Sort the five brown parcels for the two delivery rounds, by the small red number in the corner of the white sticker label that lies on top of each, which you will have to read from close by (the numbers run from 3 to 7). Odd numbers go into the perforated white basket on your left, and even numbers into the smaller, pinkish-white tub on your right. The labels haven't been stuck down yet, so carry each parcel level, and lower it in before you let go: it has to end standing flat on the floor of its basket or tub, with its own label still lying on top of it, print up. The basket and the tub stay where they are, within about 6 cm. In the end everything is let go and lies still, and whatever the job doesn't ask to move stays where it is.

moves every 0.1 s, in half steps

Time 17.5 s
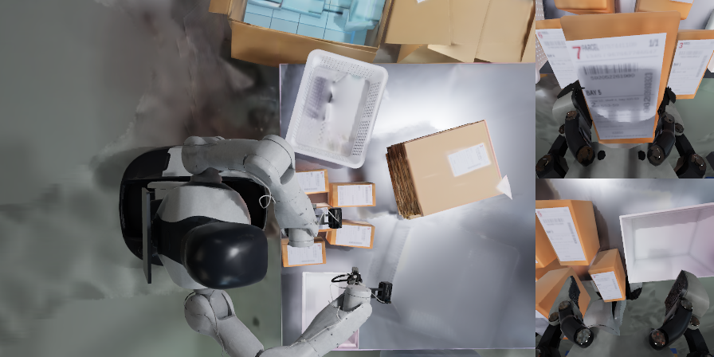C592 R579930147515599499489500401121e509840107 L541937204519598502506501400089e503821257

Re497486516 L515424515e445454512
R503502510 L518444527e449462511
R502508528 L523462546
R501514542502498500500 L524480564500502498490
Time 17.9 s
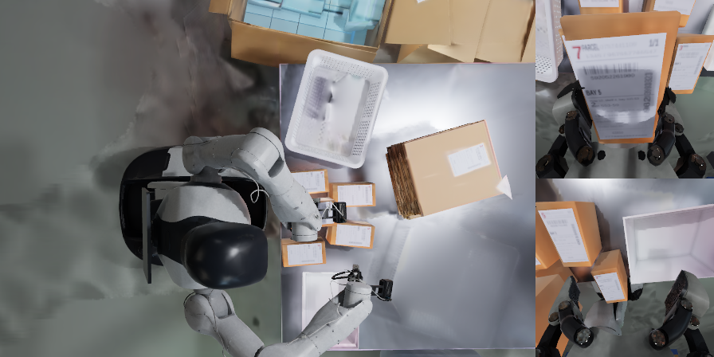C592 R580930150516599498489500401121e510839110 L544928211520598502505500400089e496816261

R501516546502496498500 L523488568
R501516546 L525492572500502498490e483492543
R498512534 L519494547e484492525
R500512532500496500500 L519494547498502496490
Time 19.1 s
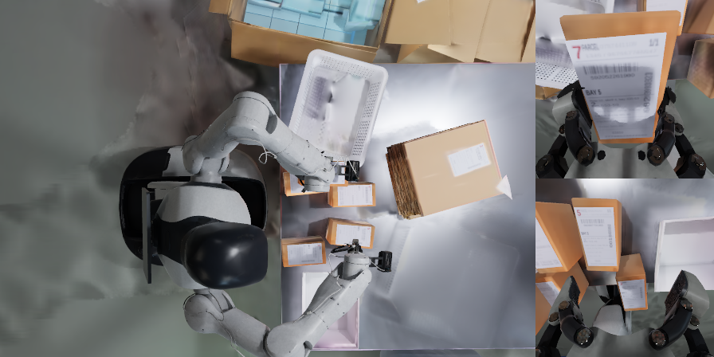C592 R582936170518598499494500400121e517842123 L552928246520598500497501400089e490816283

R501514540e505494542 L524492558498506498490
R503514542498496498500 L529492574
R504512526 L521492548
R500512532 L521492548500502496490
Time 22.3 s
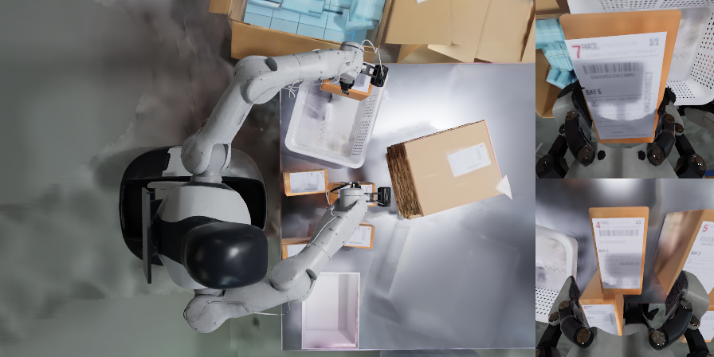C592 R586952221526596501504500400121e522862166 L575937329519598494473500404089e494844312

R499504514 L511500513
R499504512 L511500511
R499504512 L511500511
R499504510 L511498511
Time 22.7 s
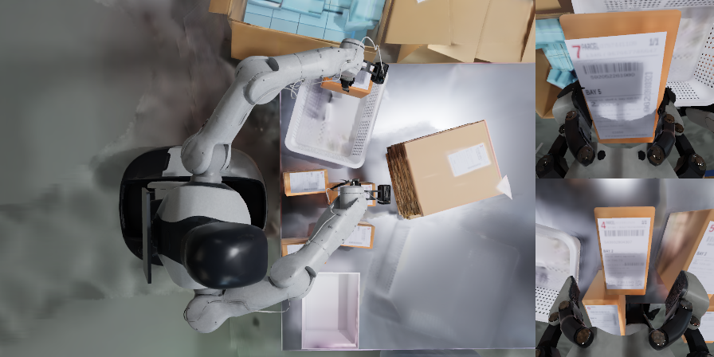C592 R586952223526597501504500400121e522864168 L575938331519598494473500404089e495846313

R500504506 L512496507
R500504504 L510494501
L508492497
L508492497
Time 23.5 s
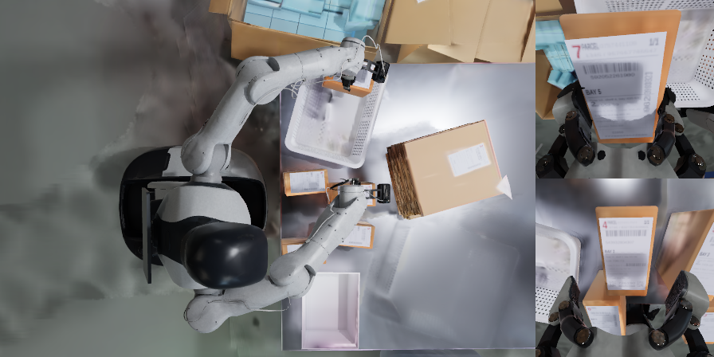C592 R586953224526597501504500400121e521865169 L576938332520598494473500404089e496846312

L502496500
hold
hold
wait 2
R498516500 L498532500
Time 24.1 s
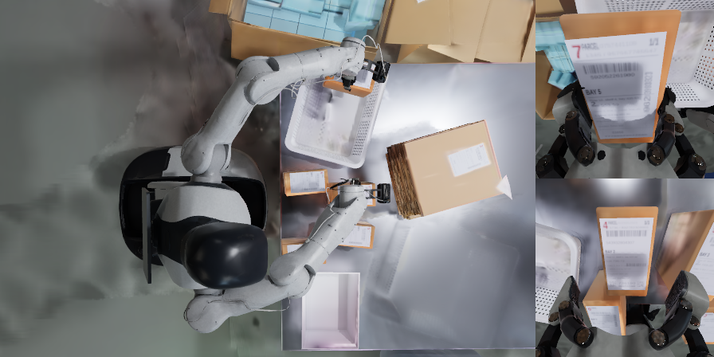C592 R587953224527596501504500400121e521865169 L577938332521598494473500404089e496847312

R498532500 L498560500
R494546498 L494580502
R494534498 L494556502
R496534500 L498554502
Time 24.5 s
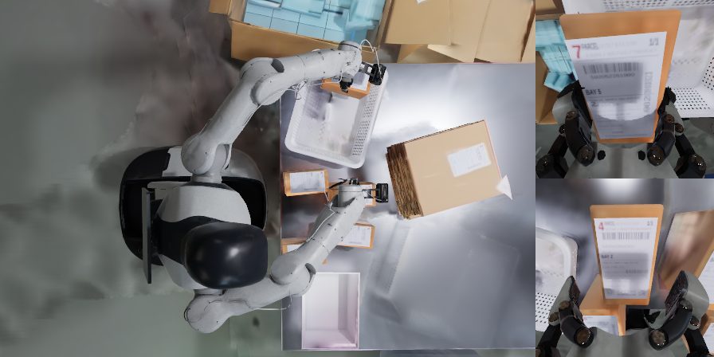C592 R586959224527596501504500400121e522868169 L576949332520598494473500404089e498851313

R498536500 L504558500
R496538500e509532493 L498562500e512538505
R496532498e509528491 L496552504e506534506
R492522501 L500532502
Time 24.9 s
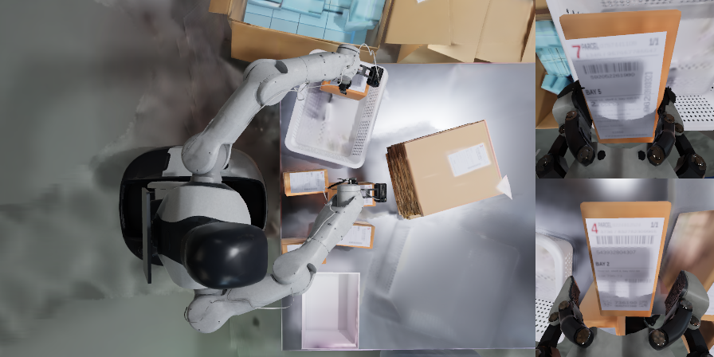C592 R586965224527596501504500400121e523873169 L576960332520598494473500404089e501857313

R496518502 L500526502
R498516500 L502524502
R498516500 L500526500
R498514500 L500522500
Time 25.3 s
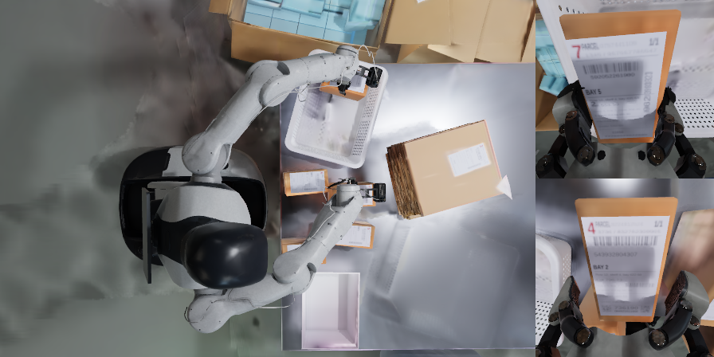C592 R586968224526596501504500400121e523875169 L576965332520598494473500404089e502860313

R498512500 L500518500
R498512500 L500516500
R500512498 L500516500
R498512500 L500516500
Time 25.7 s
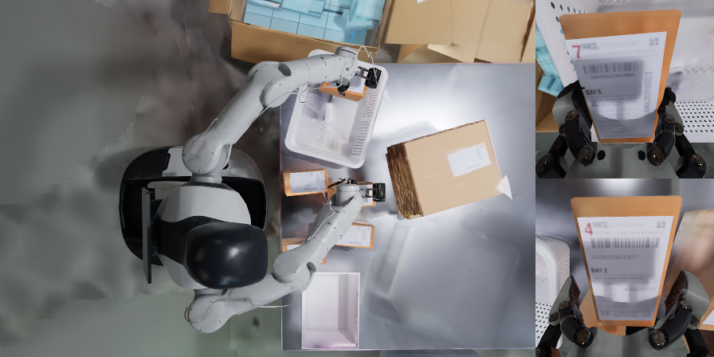C592 R586970224526596501504500400121e523877169 L576968332520598494473500404089e503862312

R498510500 L500510502
R498506500 L500506502
L502502500
hold
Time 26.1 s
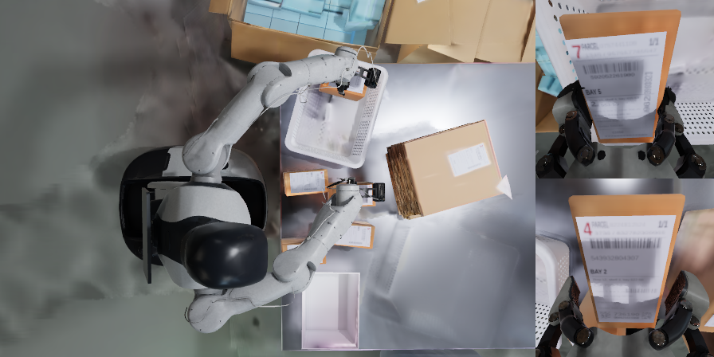C592 R586970224526596501504500400121e523877169 L576969332520598494473500404089e504862312

hold
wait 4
R500500500500502500460 L500500500502502500514
R500500500500502500460 L500500500502502500509
R500500500500500500460 L500500500500500500507
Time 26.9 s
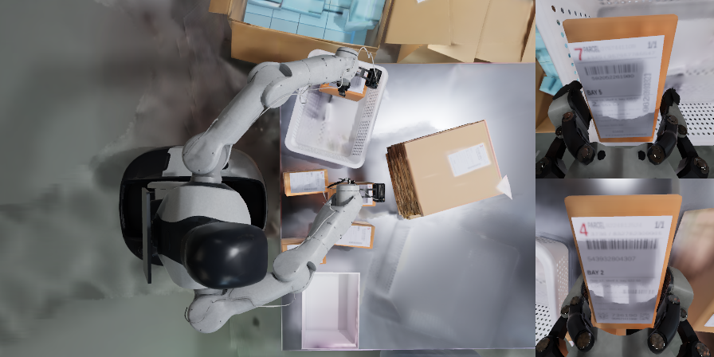C592 R586970224526596501503500400092e523877169 L577969332521598495473501404098e504862312

R498500502500498500460 L496504500
R498502502500500500460 L494504502
R498502502502500500460 L494504502
R498502502502500500460 L496502502
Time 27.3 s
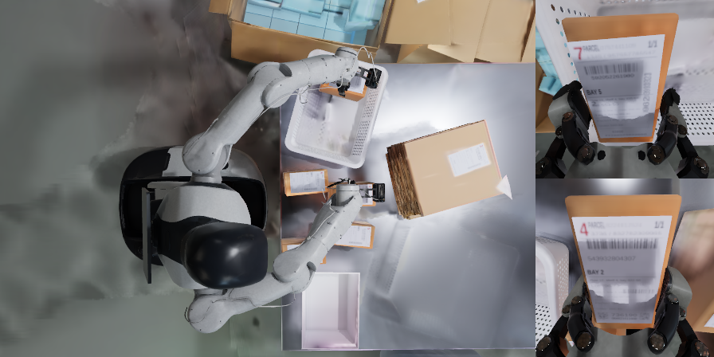C592 R586970224527596501503500400090e523877169 L577969332521598495473500404098e503862312

R498482500 L498476500
R498464502 L498448500
R502430502 L505414486
R512404501 L506398474
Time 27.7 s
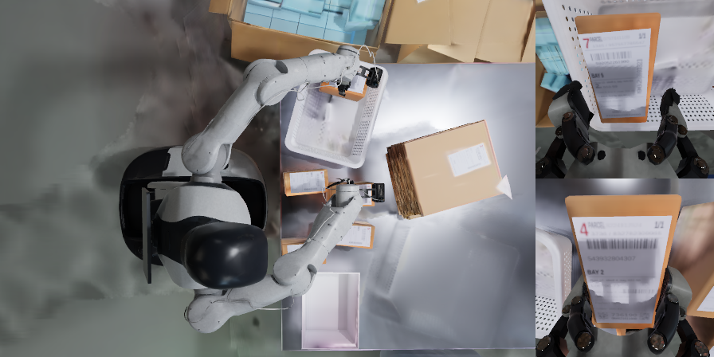C592 R584966224525597501504500400090e523873168 L576961332519598495473500404098e501857313

R512402499 L509424460500498496500
R512408501 L509458457e477480508
R508430501 L503484462e485494509
R510428499e497468488 L507490458
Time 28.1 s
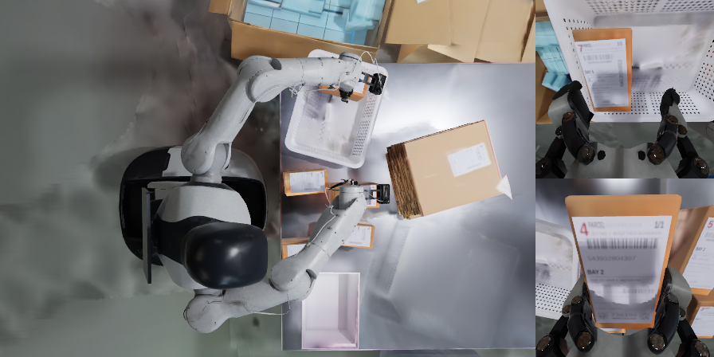C592 R585949224525597501504500400090e522862166 L577950324520598495474501403098e496851314

R506422496e495466486 L505494454498498500500
R508430499 L505496460
R505432486 L505496458
R500430472 L505498452500498498500
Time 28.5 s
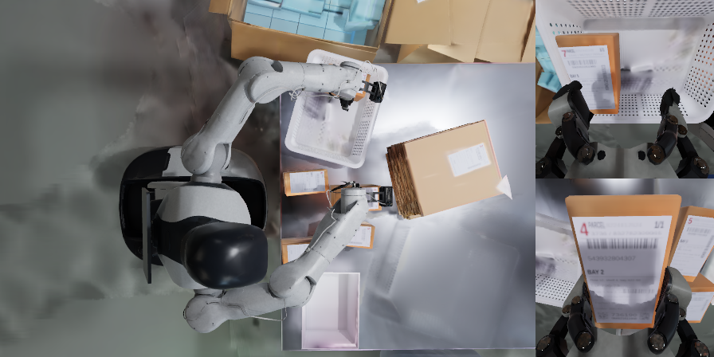C592 R584937222525597501504500400090e521856163 L577950316520598495476500403098e497849313

R504438476 L507498458
R502454474 L505498456
R496466470 L506498448500498500500
R499468456 L507496430500498500500e506500496
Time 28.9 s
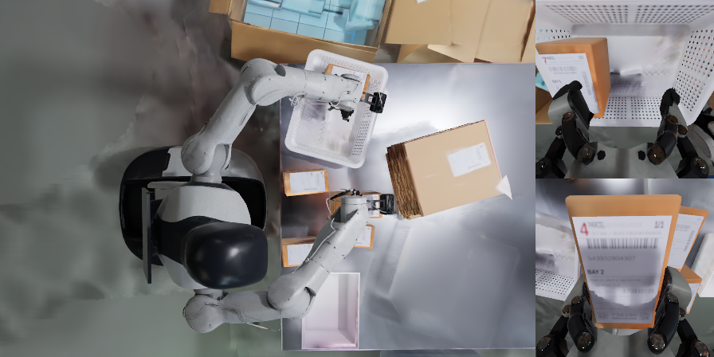C592 R583930216525597501504500400090e520849156 L578951306520598496477501403098e498848312

R497470450 L507496424500498498500e506502496
R497478460 L502502438
R497482460e486466471 L502502440498498500500
R493486453e482462469 L505502432
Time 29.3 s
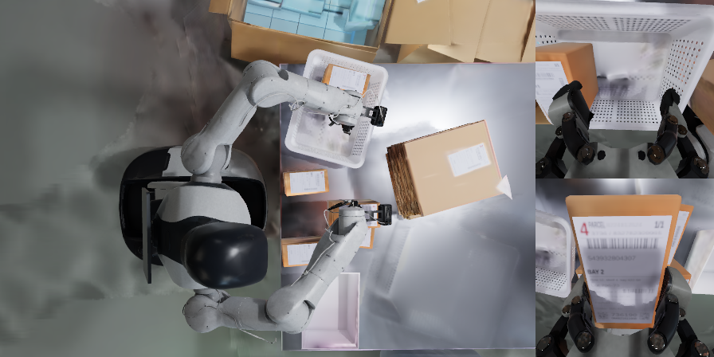C592 R581929207525597502504501400090e519843148 L579950294521598496480500402098e499848310

R498486440 L505502420500498500500
R501488458 L502502448
R499490462 L502502448e513506491
R495490454e480470473 L504502436500498500500e517510487
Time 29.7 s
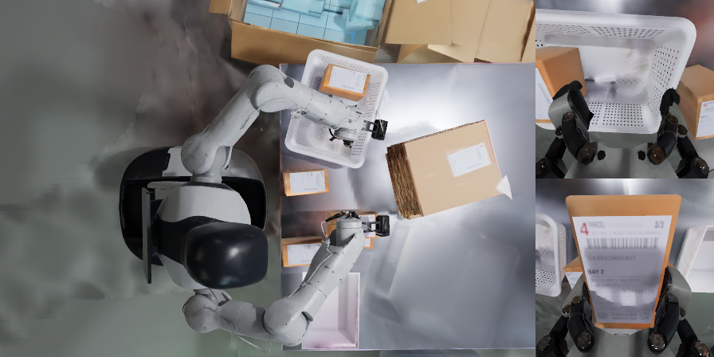C592 R579928198525597502504501400090e517839141 L579951282521598497481501402098e503847307

R496488442e476466468 L503502420498498500500
R501486458 L502502446
R501488460498504496490 L502502448
R495490454 L504502436500496500500
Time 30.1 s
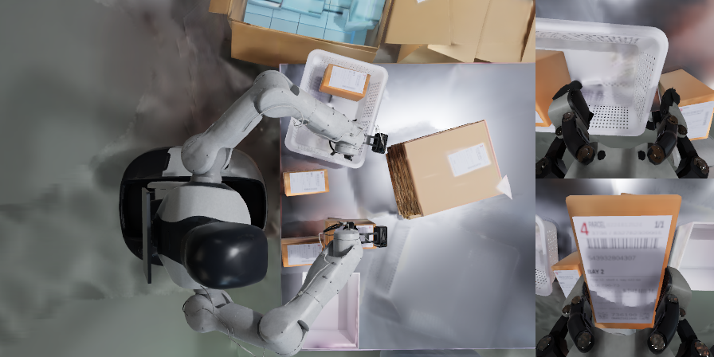C592 R578928189526597501503500400090e514835136 L580951270521598497483500401098e507848303

R494490441 L503502420
R499488462e479478481 L502502446
R499488462e479478485 L502502448500500500500e519514483
R497488452 L504502438500496500500e524518478
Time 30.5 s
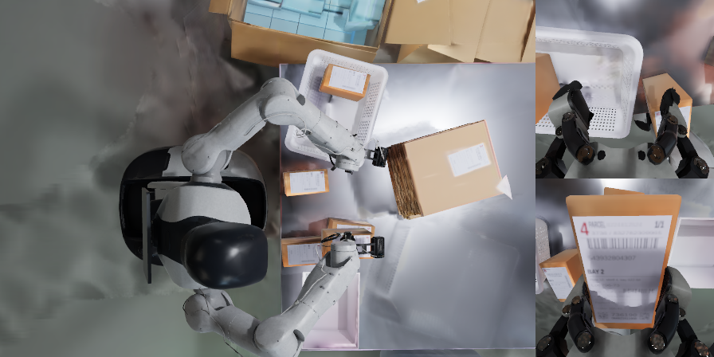C592 R576928180526597501503500400090e510831131 L581951258521598497485501401098e511849298

R496490440 L503504420
R499490462 L504502446
R499490462 L504502448500498500500
R497490454502502498490 L506502440
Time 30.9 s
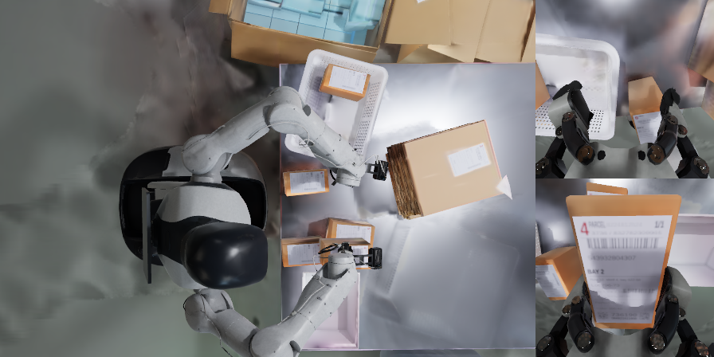C592 R574928171525597501503500400090e507830124 L581952246521598497486500401098e515851292

R496490442 L505502422500498500500
R499490462 L506500448
R499490462 L504500448e518520477
R495492454 L506502438500496500500e520524469
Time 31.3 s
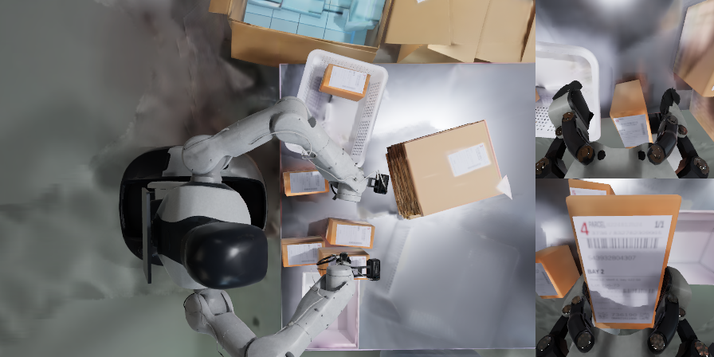C592 R572928162525597501502501400090e504829118 L582952234521598498488501401098e519853285

R494492441 L503504420
R496492464 L502502446
R498494464 L503500450500498500500
R495496454 L506502438500494500500
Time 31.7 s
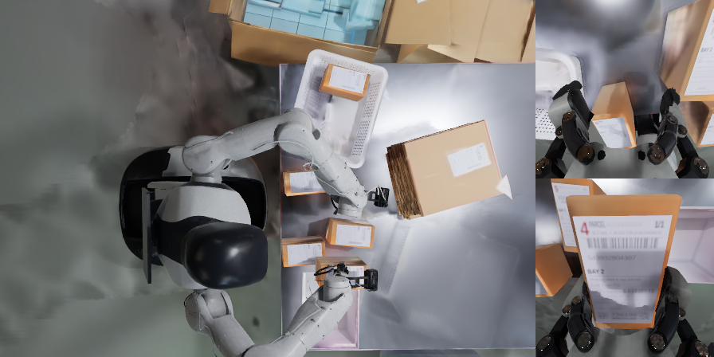C592 R571929154525597501502501400090e501828112 L583952222521598499490501401098e523856277

R494498441500504498490 L503502422
R496496464 L504502448
R496498464 L504500448500498500500
R495500456 L504502438
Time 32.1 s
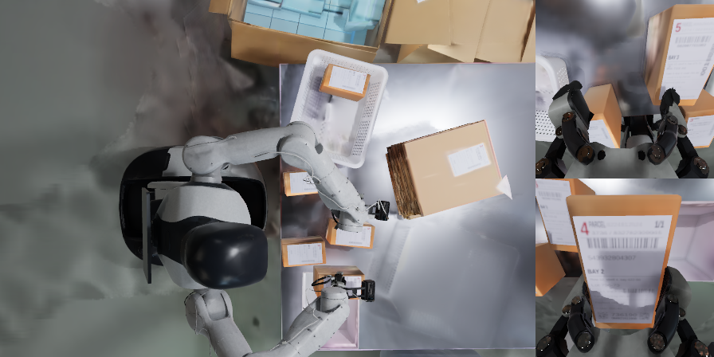C592 R569930145525597501501501400090e497829106 L583953210521598499491501400098e525858268

R494504443e477514454 L503502422498498500500
R498500464e484512465 L503502450
R498502468 L503500454
R498502466 L503502452
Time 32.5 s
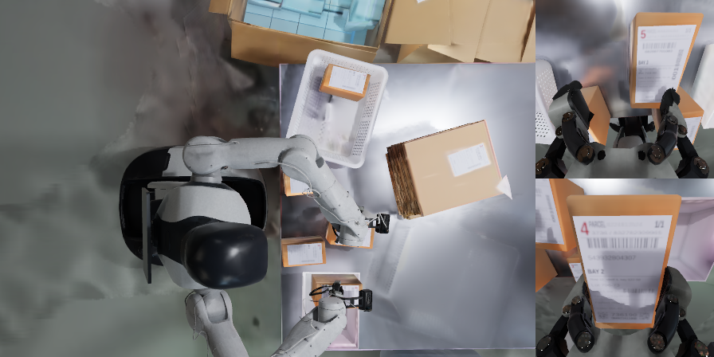C592 R567932138525597501501501400090e494831101 L584953201521598499492500400098e526860260

R497502462 L502502448
R499498480 L502502472e496496464
R501496484 L502500476e496494468
R503496484 L507496478
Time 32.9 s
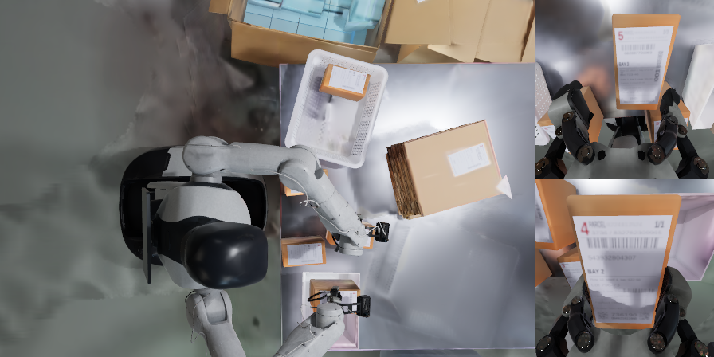C592 R566933132525597501501501400090e492831098 L584954193521598498492500400098e526861252

R503498482 L504496474
R501498486 L501500480
R503496486 L501500484
R505494488 L501500486
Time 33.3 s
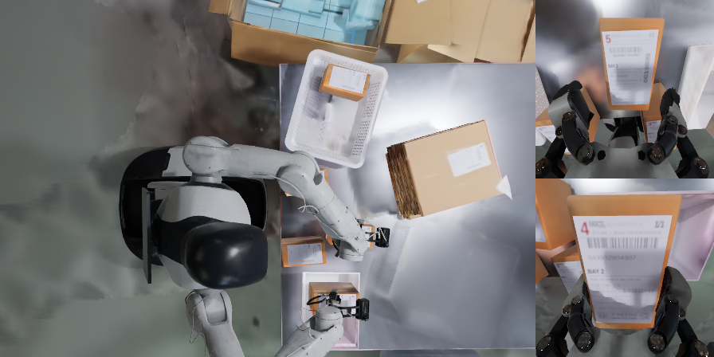C592 R565935129525597501501501400090e491832096 L584953188521598498492500400098e525862247

R505494488 L501502486
R503494488 L501502486
R503494492e493508487 L501502490
R504494496e495506490 L502500496
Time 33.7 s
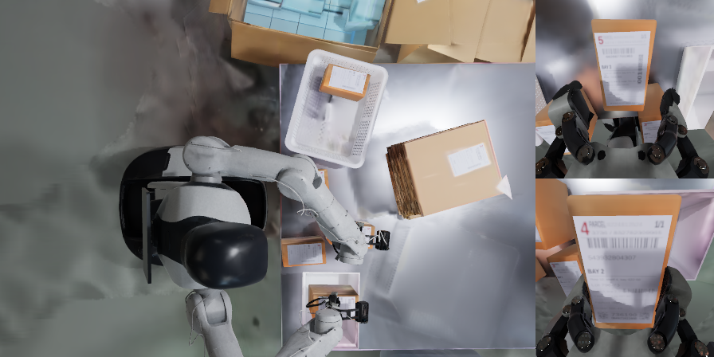C592 R565935127525597501500500400090e490833095 L585953186521598498492500400098e525863245

R506494502 L500500500e497494490
R506494502 Le497494492
R506494502 L504496500
R506492502
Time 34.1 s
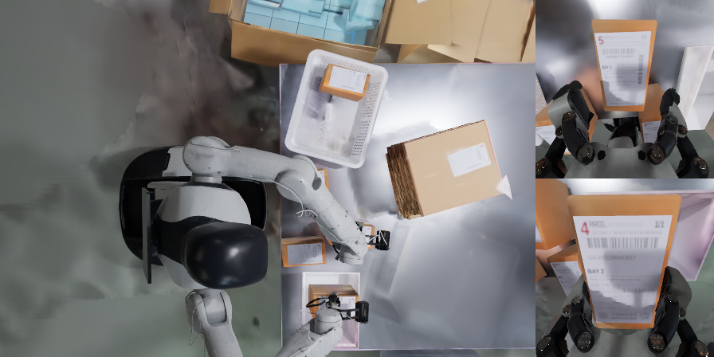C592 R565935127525597501500501400090e490833094 L585953186521598498492500400098e525862244

R504494500
R504494500
R504496500
hold
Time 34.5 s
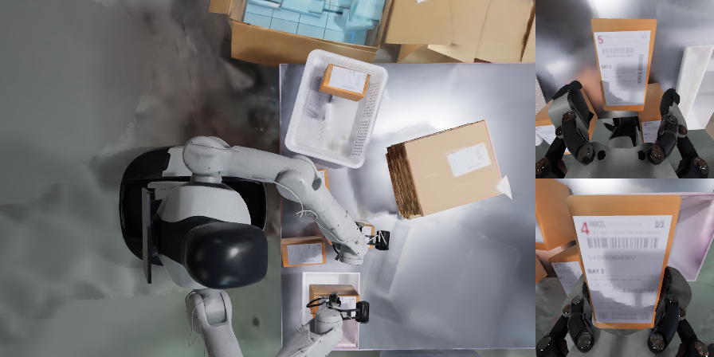C592 R566934127526597501500501400090e490833094 L584953186521598498492500400098e525862244

hold
hold
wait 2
R502530496 L500516500500500500520
R502560494 L500530500502502500520
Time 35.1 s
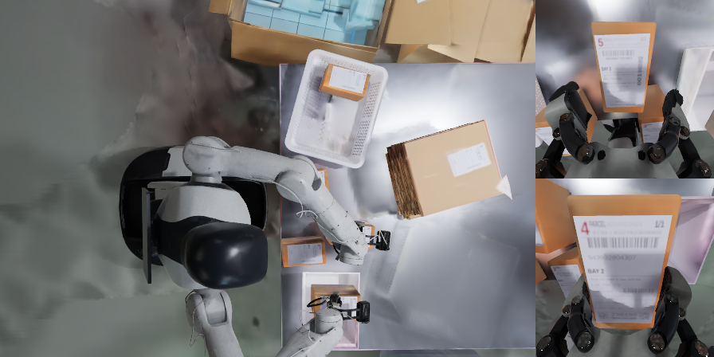C592 R567937127528596501501501400090e491834094 L585955186522598498492500400110e525863244

R496580494500500502490 L496542500502504500513
R492558495 L496530500
R490558497 L498530502
R494570500 L498536502500502502500
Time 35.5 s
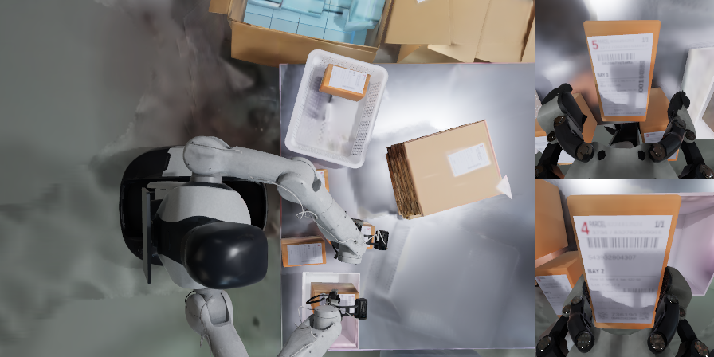C592 R567949126528596500501500400090e496839093 L585960186522598498490500400117e525867243

R492578499e533548488 L496540502
R492558501e523540488 L498530502
R494546502 L498524500
R496540502 L498522502
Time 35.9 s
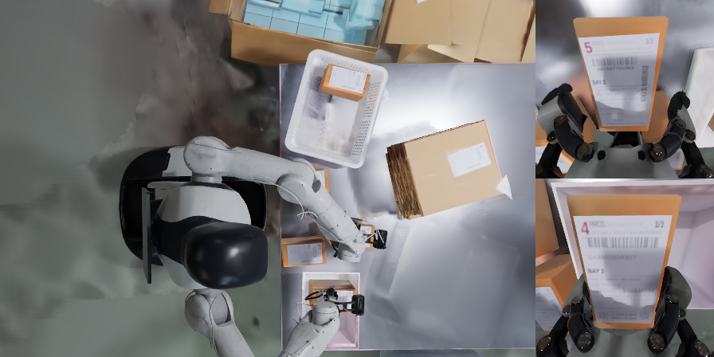C592 R567958126528596500501500400090e501845092 L585965186521598498490500400117e525870242

R496538500 L498522502
R496534502 L498518502
R496528502 L498514500
R496522502 L498512500
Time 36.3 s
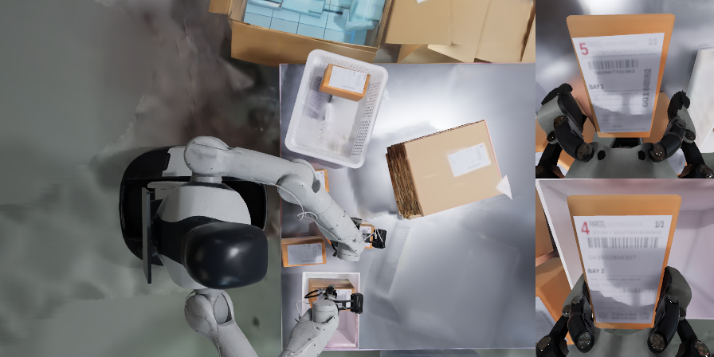C592 R567965126527596500500500400090e504849092 L585968186521598498490500400117e525872241

R496518502 L498512500
R496518502 L498512502
R496520502 L498512502
R496520502 L498512502
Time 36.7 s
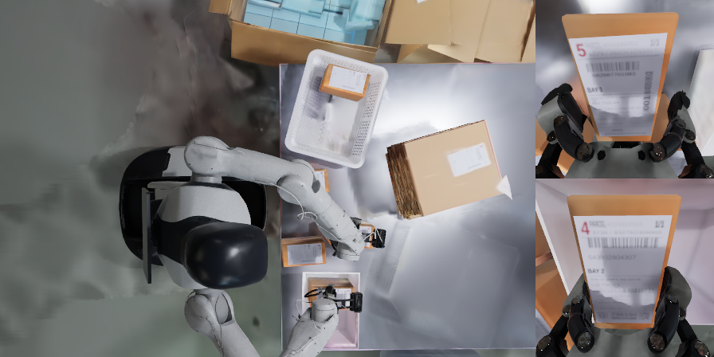C592 R567968126527596500500500400090e505850093 L585970186521598498490500400117e525873241

R496512502 L498508500
R496506502 L498504500
R496504502
R496504502 L498504502e501508508
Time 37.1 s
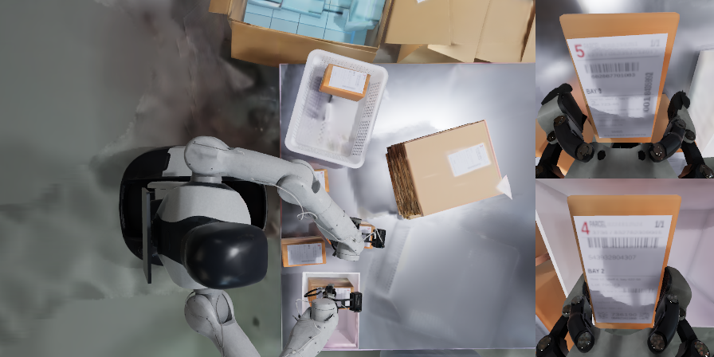C592 R567968126527596500500500400090e505851093 L585970186522598498490501401117e525874241

R496504502 L498504502e501508508
R498502502 L496504500
hold
hold
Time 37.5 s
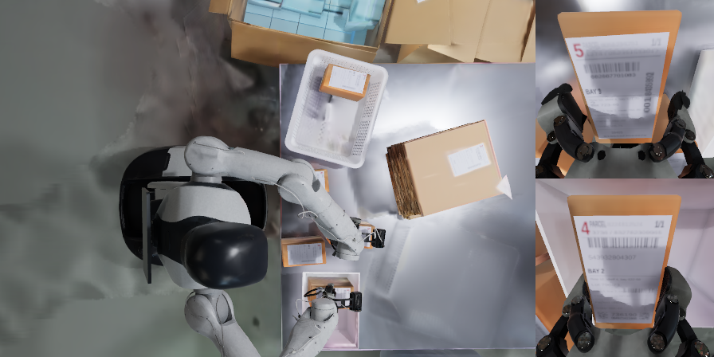C592 R567969126527596501501500400090e505851093 L585971186521598498490500401117e525875241

hold
hold
hold
hold
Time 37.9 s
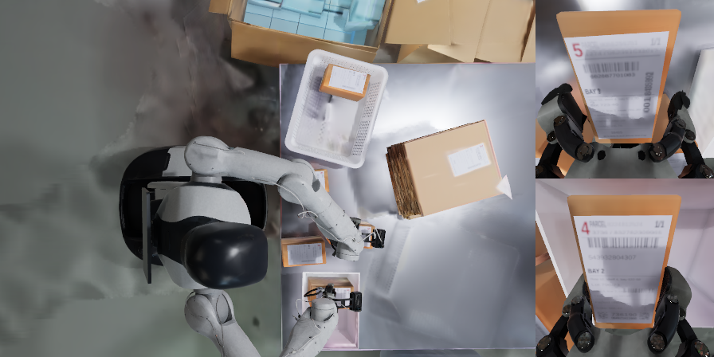C592 R567969126527596501501500400090e505851093 L585971186521598498490500401117e525875241

R498500500500498500514 L500500502500502500460
R498500500500498500509 L500500500500502500460
R498500498498500500507 L500500498500500500460
R498502498 L500500498500500500460
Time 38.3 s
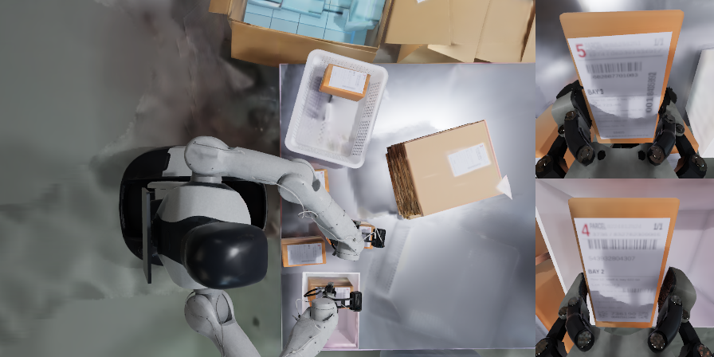C592 R567968126527596500501500400099e506851093 L585971186521598498490501401091e525875242

L500500498500502498460
L500500498500502500460
L498500498500500500460
R498480500 L498470500
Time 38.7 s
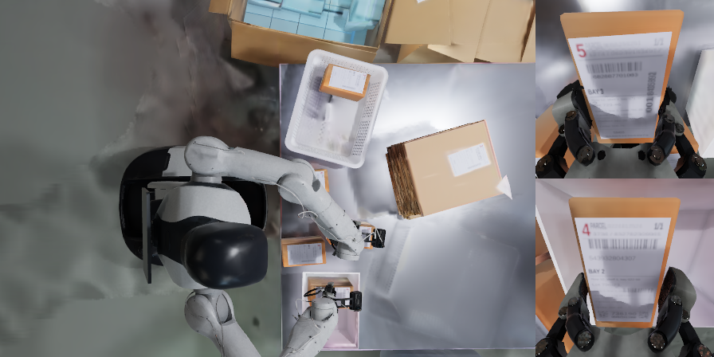C592 R566968126527596500501500400099e505850093 L584970186520598499489501401090e525873242

R498456500 L498442500
R501422508 L505400508
R499402518 L511378519
R500426526e472474494 L508390527
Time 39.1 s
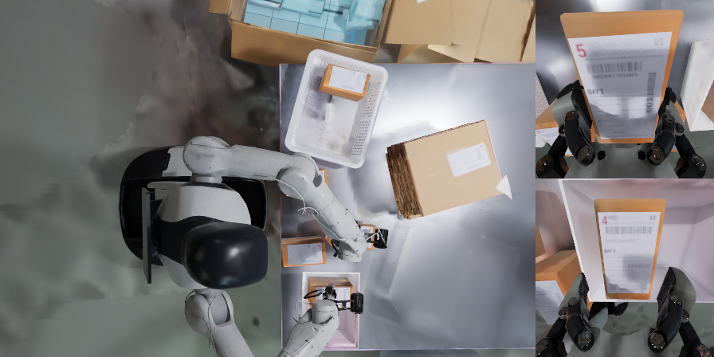C592 R565954129526596500501499400099e500844093 L583954189520598499489501401090e525863247

R500460530e488494495 L506410530
R494482532 L500424536
R495488522 L502444524
R496494524 L504448528498502498490
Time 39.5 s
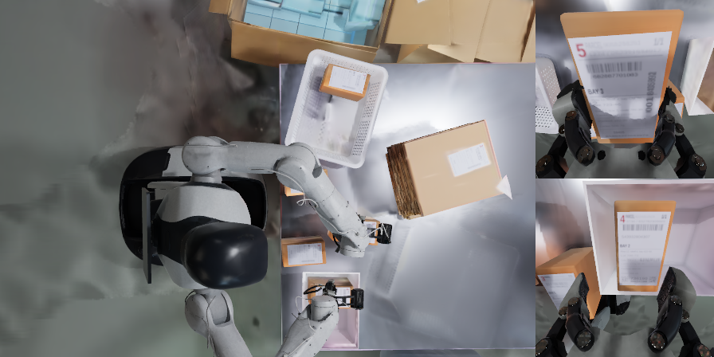C592 R565950134527596500501500400099e499843093 L583942195520598498489501401090e524853254

R494496532500498500500 L497444538498504498490
R491498538 L503436546
R491500543 L501442544500502496490
R489502549 L499450542500504498490
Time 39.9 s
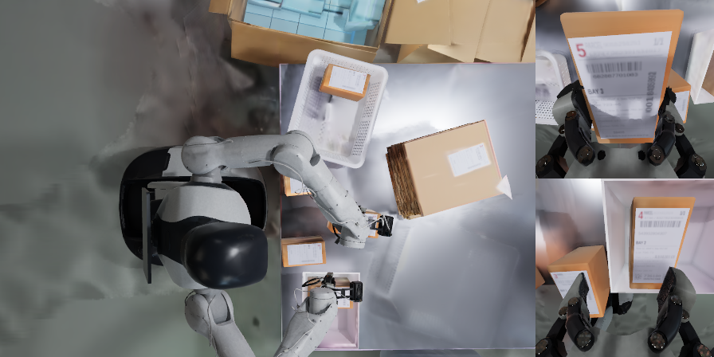C592 R563950141527596500501500400099e502843095 L581933203520598498487501401090e521845263

R486502555 L499458548
R486504555 L500462554
R486504561500496500500 L498470564500502498490
R483504567 L497476570
